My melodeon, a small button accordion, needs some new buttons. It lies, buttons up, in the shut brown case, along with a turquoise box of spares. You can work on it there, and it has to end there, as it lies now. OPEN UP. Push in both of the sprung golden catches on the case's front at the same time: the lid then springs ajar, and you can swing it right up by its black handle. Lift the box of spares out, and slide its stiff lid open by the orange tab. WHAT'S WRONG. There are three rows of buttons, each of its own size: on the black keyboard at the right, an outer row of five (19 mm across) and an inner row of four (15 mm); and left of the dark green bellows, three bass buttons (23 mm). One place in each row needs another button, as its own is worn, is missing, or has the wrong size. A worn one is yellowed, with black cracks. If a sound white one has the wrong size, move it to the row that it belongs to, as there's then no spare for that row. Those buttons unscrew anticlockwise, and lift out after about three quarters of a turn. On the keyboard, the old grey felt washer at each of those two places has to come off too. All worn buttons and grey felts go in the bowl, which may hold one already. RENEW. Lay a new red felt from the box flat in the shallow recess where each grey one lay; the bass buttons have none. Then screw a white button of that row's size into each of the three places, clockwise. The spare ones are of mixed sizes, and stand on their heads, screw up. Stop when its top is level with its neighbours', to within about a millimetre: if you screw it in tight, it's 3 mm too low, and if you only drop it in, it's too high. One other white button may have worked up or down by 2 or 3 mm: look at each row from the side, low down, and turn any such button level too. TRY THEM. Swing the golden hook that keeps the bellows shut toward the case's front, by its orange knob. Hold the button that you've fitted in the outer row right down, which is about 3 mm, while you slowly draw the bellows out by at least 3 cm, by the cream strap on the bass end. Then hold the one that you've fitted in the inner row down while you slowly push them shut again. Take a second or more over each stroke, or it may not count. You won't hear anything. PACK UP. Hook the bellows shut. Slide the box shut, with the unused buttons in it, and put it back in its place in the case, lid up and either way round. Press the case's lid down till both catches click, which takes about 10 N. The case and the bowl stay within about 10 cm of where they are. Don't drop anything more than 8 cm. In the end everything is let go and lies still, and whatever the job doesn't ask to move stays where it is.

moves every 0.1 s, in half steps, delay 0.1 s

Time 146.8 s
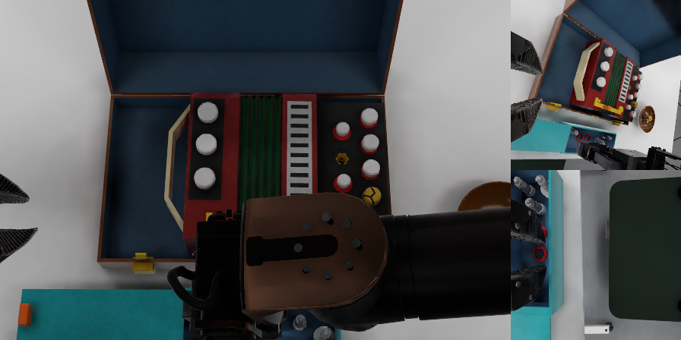C569 R492708283500600500400500500026e573617275 L441677306570568522531500405030e366591221

R500524498
R501520496
R502510500e501510494
R503508504500496500500e501508496
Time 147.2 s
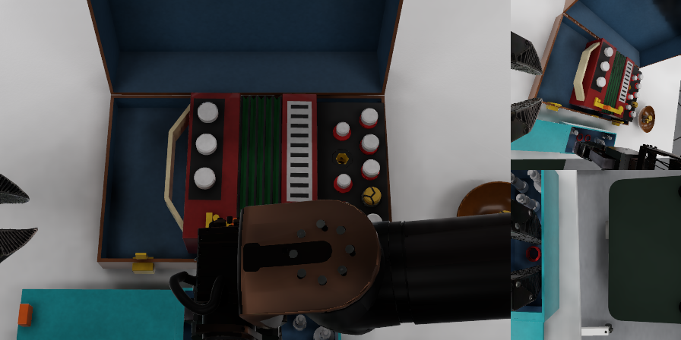C569 R491711282500600500400500500026e572618274 L441677306570568522531500405030e366591221

R504506510500488500500
R503502516500482500500
R502500514500490500500
R504500512500490500500
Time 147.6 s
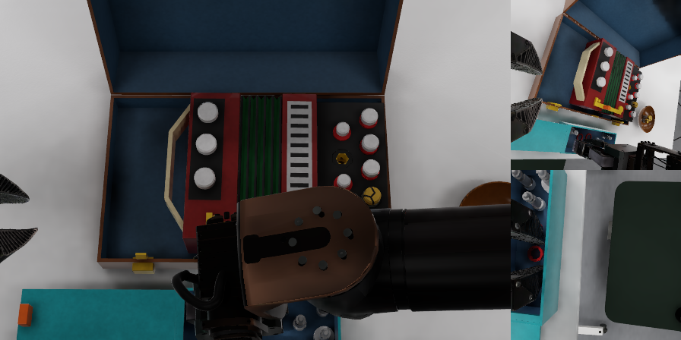C569 R492712284500600500400500492026e572618275 L441677306570568522531500405030e366591221

R504502512500484500500
R504502514500488500500
R504504510
R503504504
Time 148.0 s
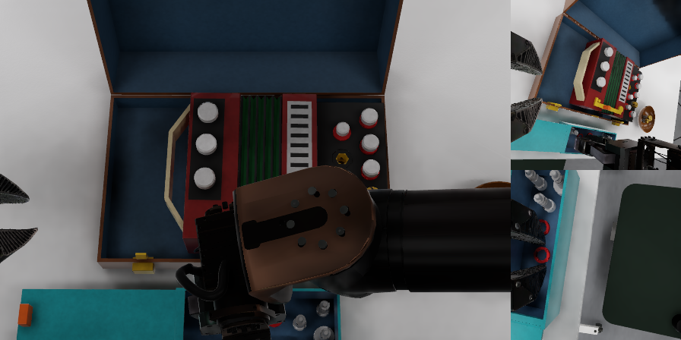C569 R492712286500600500401500484026e571616276 L441677306570568522531500405030e366591221

hold
R500502500500498500488
R500502500500498500488
R500502500500500500491
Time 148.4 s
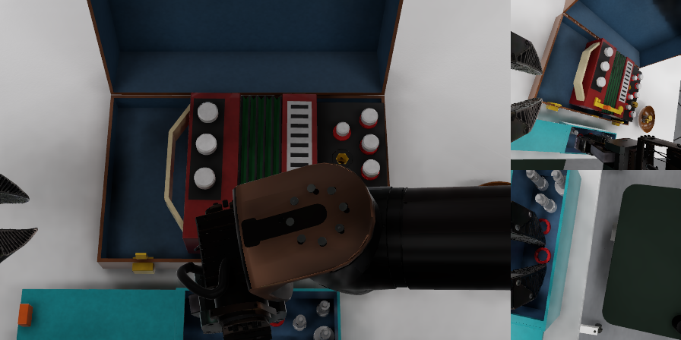C569 R492712286500600500401500483020e571616276 L441677306570568522531500405030e366591221

R502500498500500500495
R502500498500500500495
R502500500500500500495
R502500500500500500505
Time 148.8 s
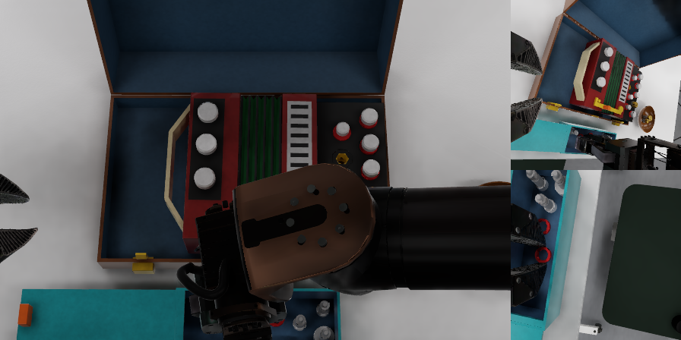C569 R492712286500600500401500483020e571615276 L441677306570568522531500405030e366591221

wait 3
R500486500
R500470500
R499450504
R497438505
R508430525502486500500
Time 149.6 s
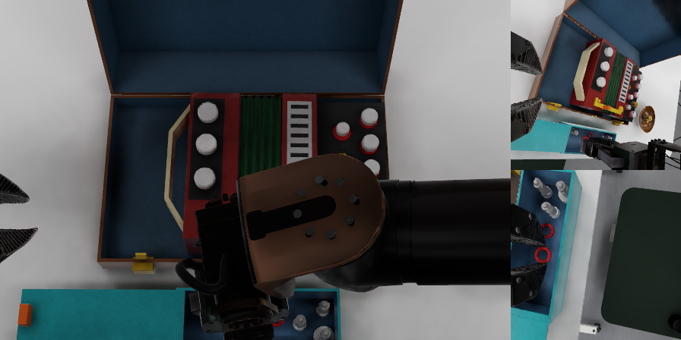C569 R493704286500600499401500483020e573612277 L441677306570568522531500405030e366591221

R521426543502472500500
R533438566502470500500e512454510
R535456569502474502500e505464507
R532470560502478502500
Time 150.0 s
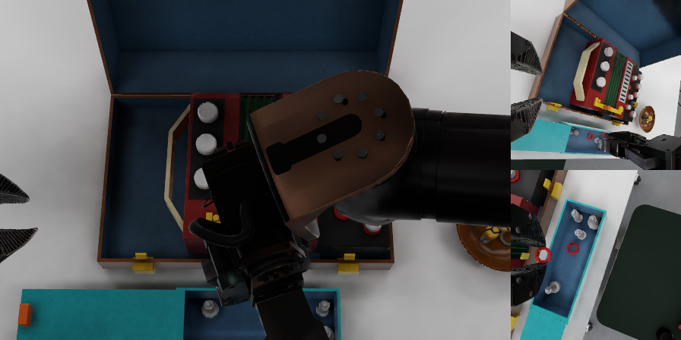C569 R497694293500600499407500464020e574604279 L441677306570568522531500405030e366591221

R532474562502478500500
R534478563502476500500
R532480562502478500500
R532484562502476500500
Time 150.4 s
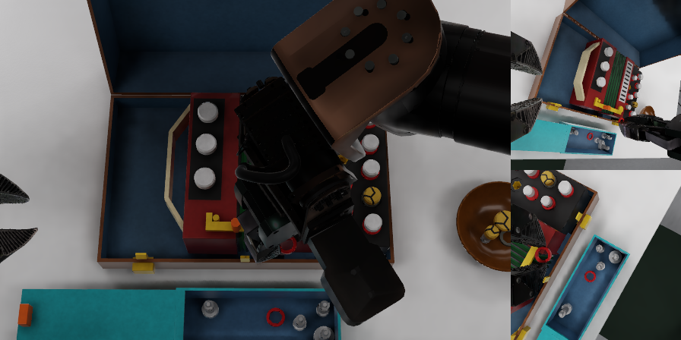C569 R504689304500600500415500448020e573598281 L441677306570568522531500405030e366591221

R535486565502474500500
R534486561500478500500
R532492560500478500500
R530498558500478500500
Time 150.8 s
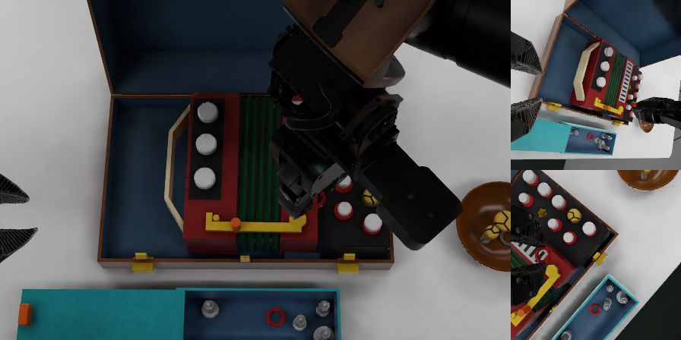C569 R512688316501600500426501433020e568595282 L441677306570568522531500405030e366591221

R524500547498480502500
R510498527498488502500
R505506519498490502500e491472506
R507514521500488500500e491464506
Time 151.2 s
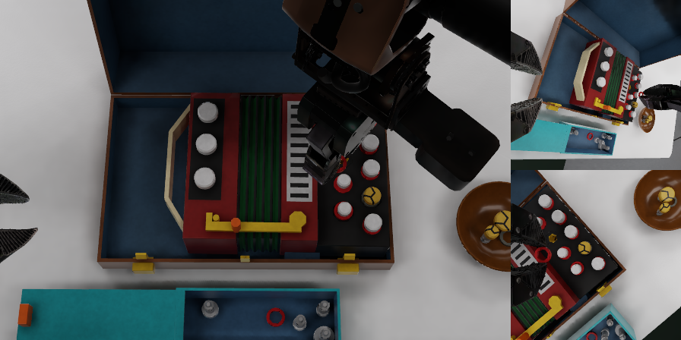C569 R516688325499600499435499424020e564595283 L441677306570568522531500405030e366591221

R520512523503486495500
R512512514502488498500
R508510511500492500500
R504508510500494500500e492482501
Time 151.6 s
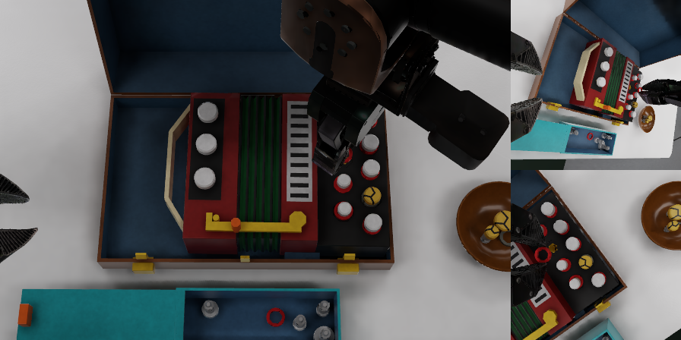C569 R519691328500600500441500419020e563591283 L441677306570568522531500405030e366591221

R504508512500494500500e490480502
R510506515502494498500
R510508513502494498500
R503504508
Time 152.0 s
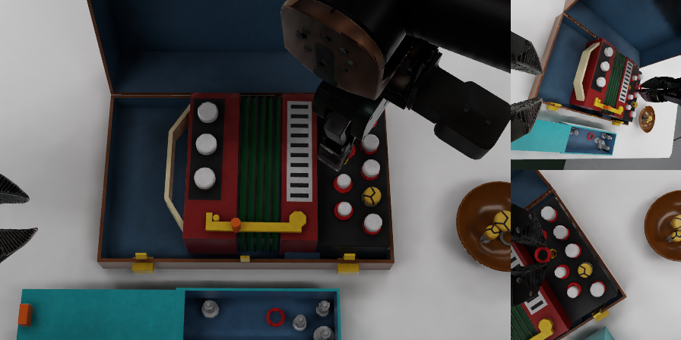C569 R520693331500600500445500416020e562588284 L441677306570568522531500405030e366591221

hold
hold
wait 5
R500506500
R498510500
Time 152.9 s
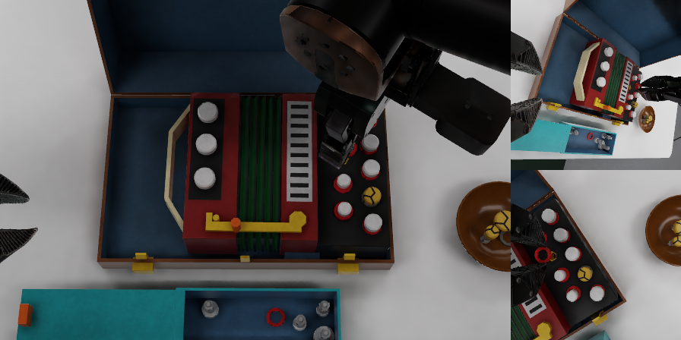C569 R520693331500600500446501416020e561589284 L441677306570568522531500405030e366591221

R498518498
R498522498
R500520498
R501514496
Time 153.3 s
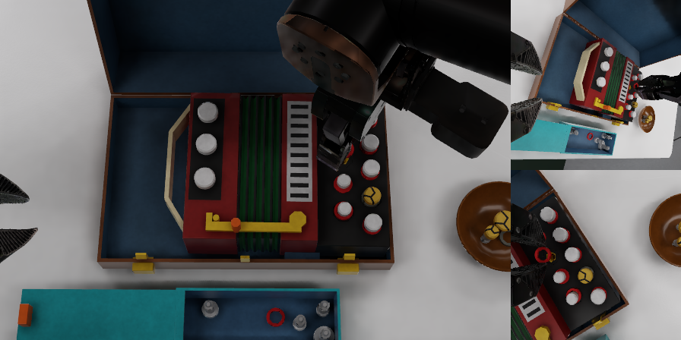C569 R520696332500600500446501416020e560590284 L441677306570568522531500405030e366591221

R500512498
R500516498
R500518498
R502514498
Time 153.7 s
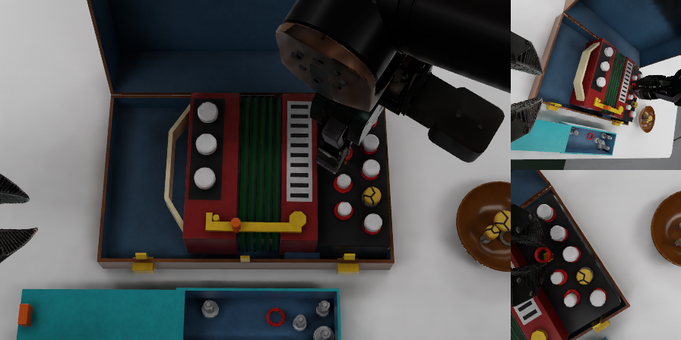C569 R520698332500600501446501416020e560591284 L441677306570568522531500405030e366591221

R502508498
R500504498
hold
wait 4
R500500500500500500514
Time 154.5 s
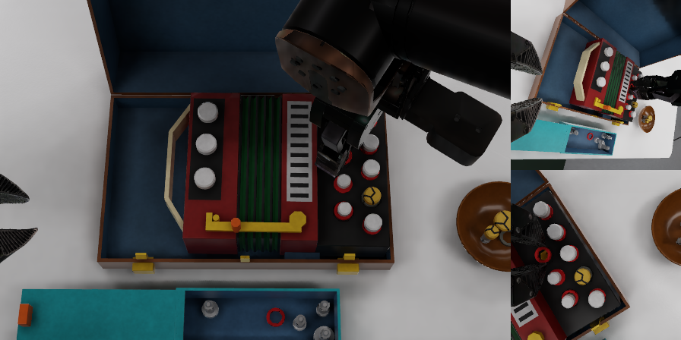C569 R520700331500600500446500416020e559592284 L441677306570568522531500405030e366591221

R500500500500500500506
hold
hold
hold
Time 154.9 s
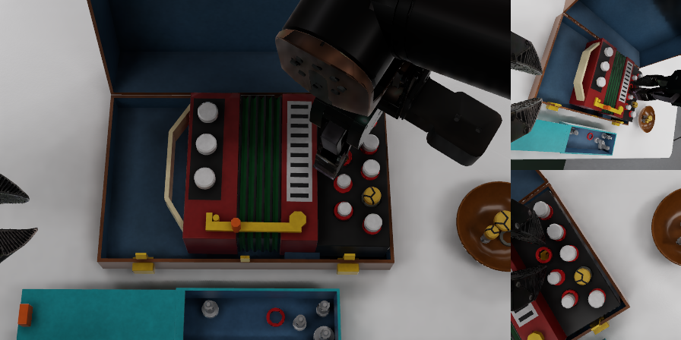C569 R520700331500600500446500416026e560592284 L441677306570568522531500405030e366591221

hold
R500486500
R500474500
R500464502
R500462502
R500476502
